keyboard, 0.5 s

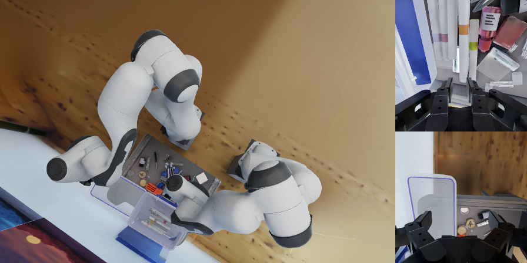R -422 1033 -2, 0 100 0, 49 0 87, 85. L -40 1204 -174, 15 92 -37, 49 25 83, 22. Camera 1259, 0 99 16, 100 0 0

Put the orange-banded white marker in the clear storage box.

L> d1 f5 s2 x1
